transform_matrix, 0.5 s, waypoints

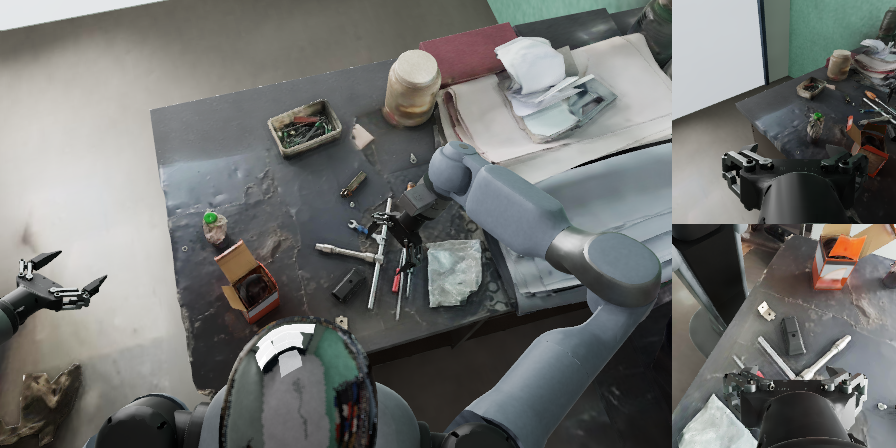R 426 -105 80, -32 38 -87, 74 67 2, 103. L 297 457 264, 75 -31 -58, -38 -93 1, 103. Camera -20 -28 1235, 41 2 -91, 8 -100 1
right matrix: -0.588 0.743 -0.318 0.426 0.639 0.669 0.381 -0.105 0.496 0.021 -0.868 0.080; gripper: 0.103
left matrix: 0.541 -0.377 0.752 0.297 -0.215 -0.926 -0.309 0.457 0.813 0.005 -0.582 0.264; gripper: 0.103

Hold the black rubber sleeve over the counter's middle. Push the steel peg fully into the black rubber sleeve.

right matrix: -0.689 0.603 -0.401 0.408 0.526 0.798 0.295 -0.060 0.498 -0.008 -0.867 0.055
